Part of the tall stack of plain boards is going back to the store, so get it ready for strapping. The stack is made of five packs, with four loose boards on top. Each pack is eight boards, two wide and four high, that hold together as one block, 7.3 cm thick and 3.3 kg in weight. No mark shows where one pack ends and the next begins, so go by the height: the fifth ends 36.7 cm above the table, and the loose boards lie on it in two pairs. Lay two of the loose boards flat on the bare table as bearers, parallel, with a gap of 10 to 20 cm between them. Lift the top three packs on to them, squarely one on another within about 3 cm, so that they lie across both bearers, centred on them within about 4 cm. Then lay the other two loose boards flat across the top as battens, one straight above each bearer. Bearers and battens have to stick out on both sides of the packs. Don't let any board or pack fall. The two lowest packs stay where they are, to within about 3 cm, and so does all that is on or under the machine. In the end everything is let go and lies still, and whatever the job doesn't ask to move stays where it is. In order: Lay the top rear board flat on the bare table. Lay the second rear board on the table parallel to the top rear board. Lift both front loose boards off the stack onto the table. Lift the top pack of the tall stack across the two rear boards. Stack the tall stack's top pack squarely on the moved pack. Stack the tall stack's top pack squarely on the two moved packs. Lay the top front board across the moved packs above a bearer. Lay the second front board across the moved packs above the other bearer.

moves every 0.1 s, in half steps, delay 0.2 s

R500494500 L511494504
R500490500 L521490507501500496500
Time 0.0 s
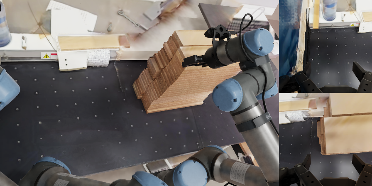C551 R603654406487589543596500528088 L431649355485587547596502528088

R505478504500498500500 L547478516501502496500
R509472505498496499500 L565472525501506498500
R523470512496488499495 L601470537498514499495
R532472517494482498495 L618476543496520499495
R550480528491474497490 L637484550494528498490
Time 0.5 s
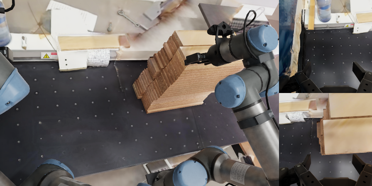C551 R604649406486590542595500531088 L442645359488587548597500524088

R557486532489470494495 L641490551494532500495
R568492536489464494490 L644496554492538499490
R570494537489462494494 L645498552492540499494
R574492538489462494489 L642498554489542501489
R574492538488460492494 L644496554491542501494
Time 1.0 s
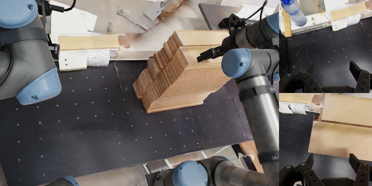C551 R617646413481593531585500553073 L474643370501590544600500498073

R575490539491458490489 L644492556490544503489
R577490541491456490495 L644492554491544501494
R580490543491456490490 L644492556490544503489
R582490543491456489494 L644494556490544503494
R586492545491454489489 L645496557490546505489
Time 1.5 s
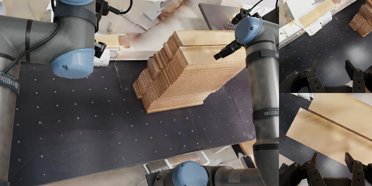C551 R634644422480596517564500577061 L506641382513593535594500465061

R589494548494452487493 L645498557490546505494
R594496552493450489488 L645502559492546506488
R596496552496448488494 L645502559494546506494
R600498554498446489488 L645504559494546504488
R602498552498446489493 L645504559494546504493
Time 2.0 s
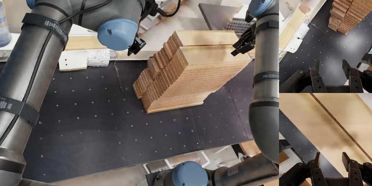C551 R655643433484599505531500595044 L539641395520595523576500435044

R604496555499446489487 L645504557496544505486
R604494555499446489493 L646500555496544505492
R598494553501446492487 L641502551499540504487
R593494549500448494493 L635502549497536501493
R573506540499458496490 L613514539500528500490
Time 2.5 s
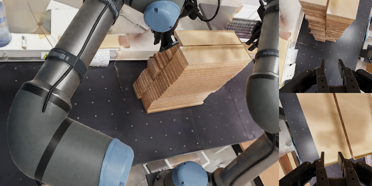C551 R677641444492600499488500599031 L571640408522597513549500413031

R557516530501468496495 L594522533500522500495
R530526517501482498500 L555532519500514500500
R516524508501490498500 L534530512500508500500
R502518501 L509520503
R500506500 L506510502
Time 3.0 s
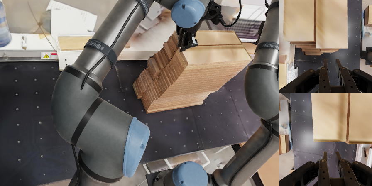C551 R689644451495600498466500594020 L589645414524597509534500406020

hold
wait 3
R500506500 L502506501497500501500
R500512500 L502512501496498505500
R500528500 L504524499494498511500
R500534500 L507534498495498513500
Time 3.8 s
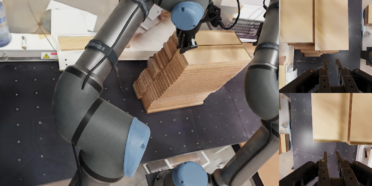C551 R689646451495600498466501594020 L590647415523597508534500406020

R497542497 L511540499495500513500
R493540495 L511540499497500509500
R489528494 L512528502498500506500
R487516495 L514516503
R487504495 L513504505
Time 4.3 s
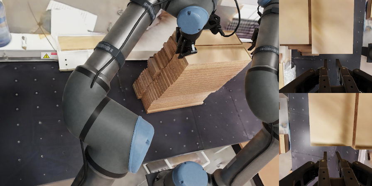C551 R688655450495600498465501594020 L592655415515599505535500406020

R489502496 L511500504
R489498496499498502500 L510498501
R488498498 L513498500
R491496497 L509496499
R494496500 L506494500
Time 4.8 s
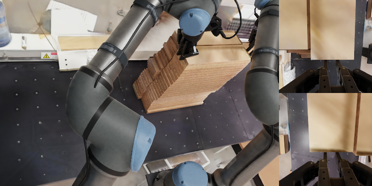C551 R685655449495600497465501594020 L595655415515599505535500406020

R489490494 L501488496
R484484490 L496484492
R470478481 L483478481
R460474474 L473470474
R462478474 L473472474
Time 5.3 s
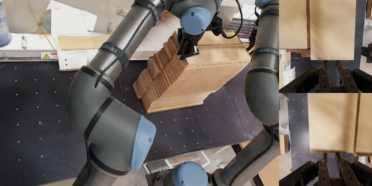C551 R684653448495600498465501594020 L593654414514599505535499406020

R469486479 L481478481
R483494488 L493488491
R487498494 L499492496
R492500497 L504492499
R494500498 L504494499
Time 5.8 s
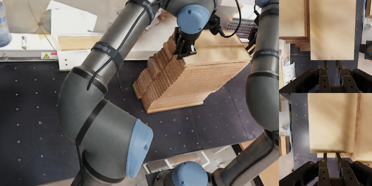C551 R679650445495600498465501594020 L589651410514599505535499406020

R494498498 L504492499
R494498498 L504492499
R494498498 L504492499
R494500498 L504494499
R494500498 L504494499
R484494499501498503500 L498488493503498497500
R473488497501496503500 L489482488
R448478492499492502500 L467470472501492498500
R430470488499490502500 L453464465501490498500
R398460482499488502500 L425456447501488498500
R381454478501486503500 L410452441503488499500
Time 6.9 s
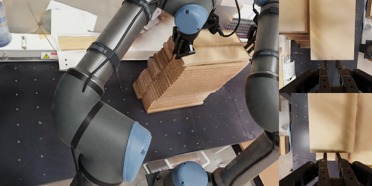C551 R673647444495600497461501592020 L583648406514599505539499408020

R361458473499486502500 L393450431502486501500
R356462471499484502500 L388456432502484501500
R347472470499484502500 L381466427500484500500
R347480472499482502500 L383474430501484498500
R343492477499482502500 L385486428501482498500
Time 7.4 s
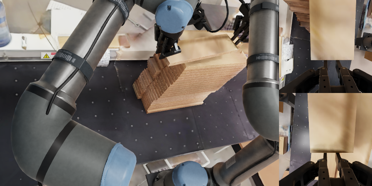C551 R644638439495600497451500587020 L560639392512599507548500413020

R342500479499480502500 L390496428501480498500
R341514483499478502500 L393508429503478499500
R343522484499478502500 L395516430503478499500
R344534486499476502500 L403528432503476499500
R344538486499476502500 L407534432500476500500
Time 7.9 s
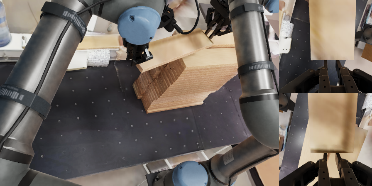C551 R610639435496600497438500579020 L534640375511599508561500421020

R351548489499474502500 L419544436500474500500
R360552489497474501500 L426548438503476499500
R382554491497478501500 L445546451503478499500
R401548491497482501500 L457542460503482499500
R435536492500488500500 L475528474503486499500
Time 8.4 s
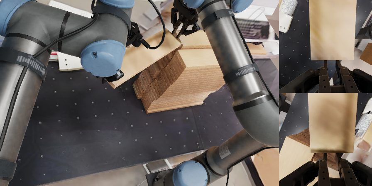C551 R579650434496600496424500566020 L515651361509599510575500434020

R452526492498490499500 L482520483503490499500
R477514494 L496506494
R487506495
R494500494 L503496503
R494500494 L502494505
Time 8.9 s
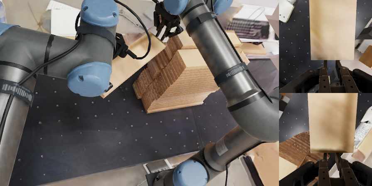C551 R570655434497600496421501561020 L511655356508599510579499439020

R494500494 L502494505
R494500494 L502494505
R494500494 L503496503
R494500494 L503496503
R485506495499498502500 L498502499
R477512494499496502500 L496506494503496499500
R458526494499490502500 L486520485503492499500
R443536493497488501500 L483530477503488499500
R420558491497482501500 L476552466503482499500
R408570489497478501500 L476564460502478501500
R396586487499474502500 L476580454502474501500
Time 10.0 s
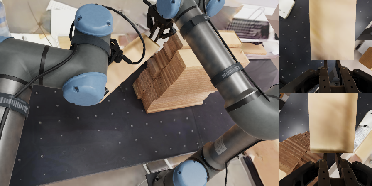C551 R562661433497600496417500555020 L508661352508599511583499444020

R392592488497472501500 L476586454502474501500
R391600485497472501500 L480592455503472499500
R391602483498472499500 L483592456503472499500
R400598482500474500500 L488590462503472499500
R407594482498474499500 L488586466504474501500
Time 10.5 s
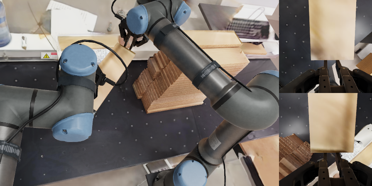C551 R539681432498600495407500537020 L503682341505599512593499463020

R423578484497478501500 L491570476504480501500
R436566484497482501500 L493556478502484501500
R456544487497488501500 L496536488503488499500
R468532489498492499500 L498524493503492499500
R484516492 L500510500
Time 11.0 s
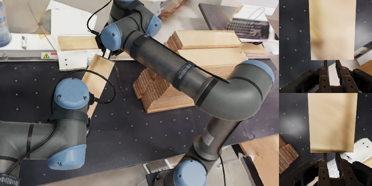C551 R522698429499600495402500522020 L501698334503599513597500478020

R492508493
R498502493 L501496504
R498502493 L501494504
R498502495 L501494504
R498502495 L501494504
R498502495 L501494504
R498500495 L501494504
R488510492497498501500 L499504502502496501500
R480518491497494501500 L498512499
R460538486497490501500 L496532492502490501500
R448554484498486499500 L496544488503486499500
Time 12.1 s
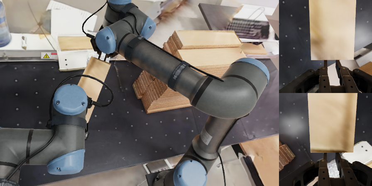C551 R520701429499600495402500520020 L501701333502599513598500481020

R423578478498480499500 L492568480503478499500
R409592475498476499500 L488582479502476501500
R398604471498472499500 L486596478502474501500
R396608470498472499500 L484600480502474501500
R397612468498474499500 L483604481502474501500
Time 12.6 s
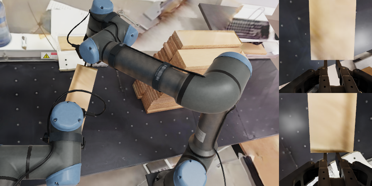C551 R501719425500600495400500503020 L499720328500599512600500497020

R401616468498476499500 L482606483502476501500
R421608472498480499500 L486598491502480501500
R436598476498484499500 L487590495502484501500
R462576482498490499500 L492566499502490501500
R475558487498494499500 L493550502502494501500
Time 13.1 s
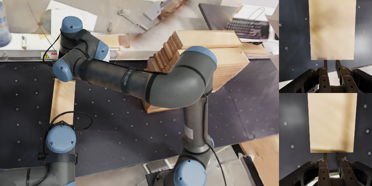C551 R484741421501600495401500488020 L496741324498599512599500512020

R490538492 L498528506
R494528492 L498520506
R498518493 L499510504
R498514493 L499508504
R499512496 L499506504
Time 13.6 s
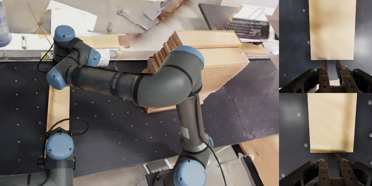C551 R480749420501600495401500485020 L495749323498599512599500515020

R499510496 L499506504
R499506496
R501504496
R501502496 L499498502
R501502496 L499498502
